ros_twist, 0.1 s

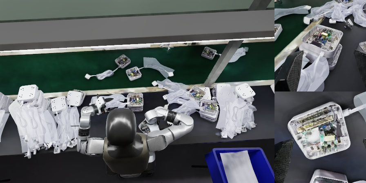R 137 -136 97, -2 0 -100, -32 95 1, 82. L 277 69 172, 40 -88 -26, -91 -42 1, 60. Camera -167 -48 1075, 49 -3 -87, -7 -100 -1

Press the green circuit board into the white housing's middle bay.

right_twist: {linear: {x: 0.005, y: 0.000, z: 0.000}, angular: {x: 0.00, y: 0.00, z: 0.00}}
right_gripper: {position: 0.082}
left_twist: {linear: {x: 0.002, y: -0.003, z: -0.002}, angular: {x: 0.00, y: 0.00, z: 0.00}}
left_gripper: {position: 0.060}
